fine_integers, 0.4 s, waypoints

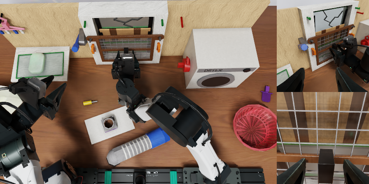R 437 53 135, 100 3 -1, 3 -100 0, 48. L 255 236 302, 84 -50 -21, -51 -86 0, 41. Camera 13 8 914, 33 0 -94, 0 -100 0
43732,5258,13512,-22184,-372,-21983,4775,25501,23625,30159,21371,-5866,17307,4098

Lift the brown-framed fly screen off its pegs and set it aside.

43815,5147,13506,-22198,-344,-21996,4385,25506,23628,30172,21394,-5856,17299,4192
